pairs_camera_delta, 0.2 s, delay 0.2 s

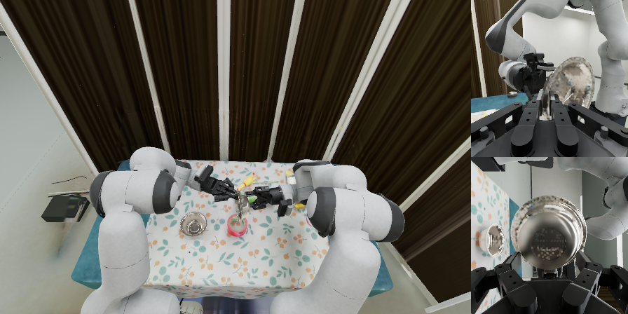R 43 186 1025, -98 11 -14, 2 -69 -72, 80. L 3 165 1039, 92 31 -26, -40 66 -64, 9. Camera 1113, 3 -69 -73

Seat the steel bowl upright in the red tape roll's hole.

R: position x=+11 y=-1 z=+2 rotation rx=+0.2 ry=+0.0 rz=+0.0 grip=+5 | L: position x=-5 y=+1 z=+0 rotation rx=-0.4 ry=-0.9 rz=+0.0 grip=-9
